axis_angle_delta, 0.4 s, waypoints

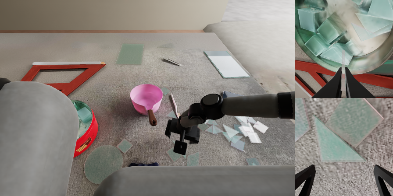R 375 -86 27, 0 -1 -100, 31 95 -1, 84. L 386 472 176, 34 -11 -93, -78 52 -35, 4. Base. Camera 62 59 603, 70 -1 -72, -1 -100 0

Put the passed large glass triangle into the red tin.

right position: -0.4 0.2 -1.0; rotation: 0.17 0.25 -0.95 0.4; gripper: 8.5
left position: 0.0 0.0 -5.0; rotation: 0.20 -0.62 -0.76 0.9; gripper: 0.0
base: 0.0 0.0 0.0
